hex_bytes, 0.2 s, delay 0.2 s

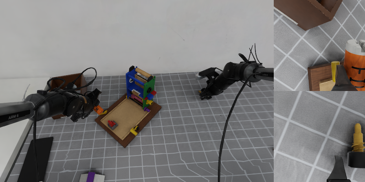R 316 578 470, -9 96 28, 90 -4 43, 42. L -193 502 365, 8 84 54, 67 -45 59, 28. Camera 597, -2 75 66, 100 3 0

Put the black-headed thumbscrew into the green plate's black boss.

8008008008008008009547F684582F7AA81F7EFFFF
